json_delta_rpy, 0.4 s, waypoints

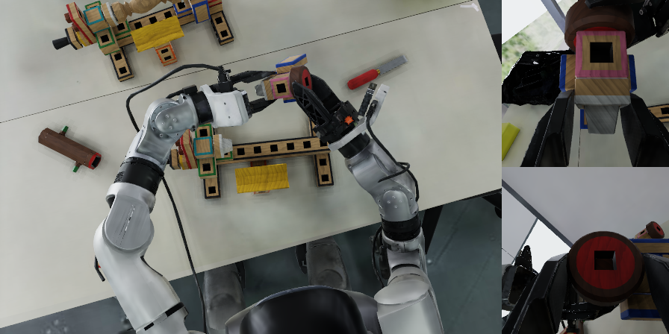R 354 -97 229, 86 46 20, 45 -52 -73, 51. L 370 -53 201, 15 -97 -18, -87 -5 -49, 31. Camera 146 32 834, 16 -4 -99, -22 -98 0

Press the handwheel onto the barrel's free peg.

{"right": {"position": {"x": -2.1, "y": -5.3, "z": 2.3}, "rotation": {"roll": 0.1, "pitch": 0.5, "yaw": 0.6}, "grip": 0.12}, "left": {"position": {"x": -0.2, "y": 0.1, "z": -0.1}, "rotation": {"roll": 0.0, "pitch": -0.1, "yaw": -0.3}, "grip": 0.00}}
